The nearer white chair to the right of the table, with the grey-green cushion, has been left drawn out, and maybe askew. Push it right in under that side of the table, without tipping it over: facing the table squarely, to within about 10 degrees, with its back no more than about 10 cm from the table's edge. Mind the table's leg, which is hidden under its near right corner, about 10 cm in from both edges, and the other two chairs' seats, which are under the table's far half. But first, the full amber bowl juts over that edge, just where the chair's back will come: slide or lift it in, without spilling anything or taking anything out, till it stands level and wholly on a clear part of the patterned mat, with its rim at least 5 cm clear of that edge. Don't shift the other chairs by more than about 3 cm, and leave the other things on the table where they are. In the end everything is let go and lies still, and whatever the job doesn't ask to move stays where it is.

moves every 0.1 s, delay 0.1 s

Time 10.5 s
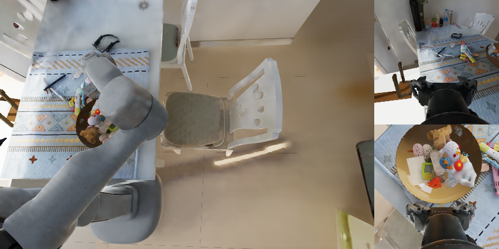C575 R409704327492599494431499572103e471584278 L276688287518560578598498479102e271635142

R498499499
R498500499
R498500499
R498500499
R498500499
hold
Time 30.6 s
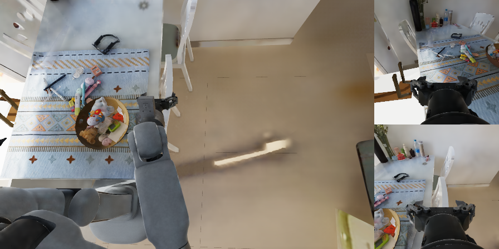C575 R464661327496566575600504501103e495608183 L276688287518560578598498479102e271635142

hold
hold
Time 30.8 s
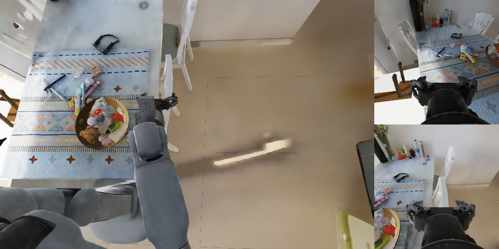C575 R464661327496566575600504501103e495608183 L276688287518560578598498479102e271635142

hold
hold
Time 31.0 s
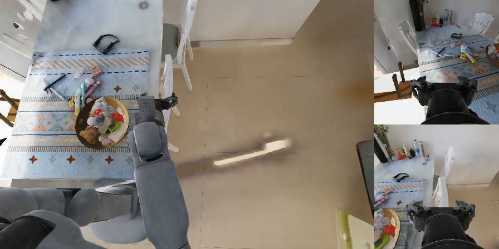C575 R464661327496566575600504501103e495608183 L276688287518560578598498479102e271635142

done
